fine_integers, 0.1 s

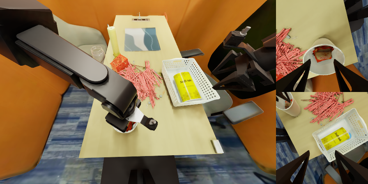R 400 -245 220, 16 34 -93, 91 -42 0, 68. L 312 62 100, 0 1 -100, -87 50 1, 62. Base. Camera 221 24 444, 51 -2 -86, -2 -100 1
39951,-24456,22010,-24409,-15587,-4715,6850,31215,6210,10048,15698,-27208,-135,6243,0,0,0

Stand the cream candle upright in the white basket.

40074,-24406,22035,-24441,-15514,-4762,10000,31136,6185,10124,15531,-27276,-131,6300,0,0,-4
